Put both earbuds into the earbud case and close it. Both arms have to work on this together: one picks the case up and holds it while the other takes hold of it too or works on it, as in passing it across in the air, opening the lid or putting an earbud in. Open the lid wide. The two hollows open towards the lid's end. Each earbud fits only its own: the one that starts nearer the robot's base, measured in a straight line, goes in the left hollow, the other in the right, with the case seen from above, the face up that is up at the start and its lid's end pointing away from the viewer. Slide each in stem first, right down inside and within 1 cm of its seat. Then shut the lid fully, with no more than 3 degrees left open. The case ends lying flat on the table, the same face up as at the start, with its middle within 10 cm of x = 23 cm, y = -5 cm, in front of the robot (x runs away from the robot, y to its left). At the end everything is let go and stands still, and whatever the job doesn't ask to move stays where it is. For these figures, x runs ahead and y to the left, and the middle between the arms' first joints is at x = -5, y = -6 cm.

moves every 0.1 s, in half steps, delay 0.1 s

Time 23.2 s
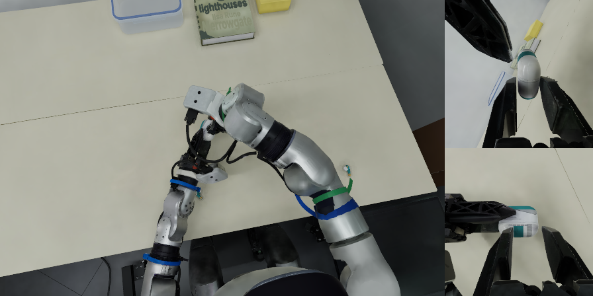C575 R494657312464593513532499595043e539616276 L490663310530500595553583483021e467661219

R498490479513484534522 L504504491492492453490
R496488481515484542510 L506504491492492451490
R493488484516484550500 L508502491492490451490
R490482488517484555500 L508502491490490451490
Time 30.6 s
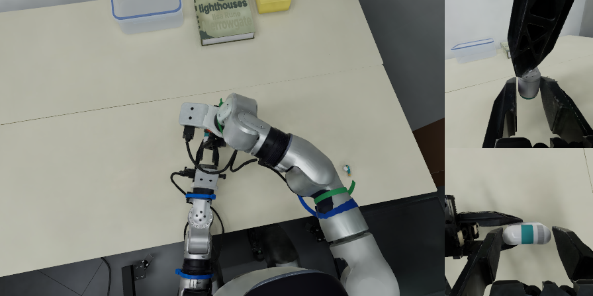C575 R490661307465594504514501599053e537618276 L492666306510499599599513490021e484665212

hold
hold
L500498500501500513490
R500498500 L498500500503500523490
L496500499505500536490
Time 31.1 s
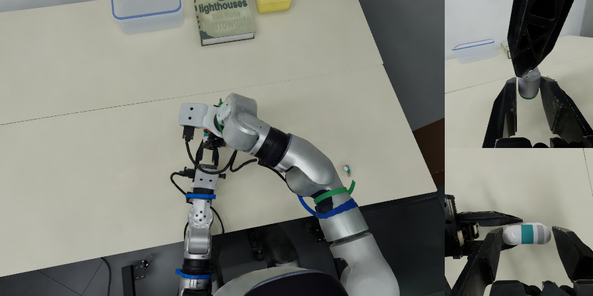C575 R490661307465594504514501599053e537618276 L492666306510499600598515491021e484665212

L496500501504500540490
R502498500 L496500501505500542490
L496500501505500544490
L494500501506500546490
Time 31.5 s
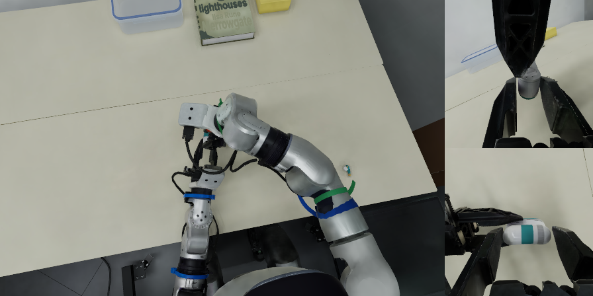C575 R490661306465594504513501599053e537618276 L491666306510499599593537491021e481665213

L494500501506498548490
L492498500506498548490
R502498500 L492498500505498550490
L490496500505498550490
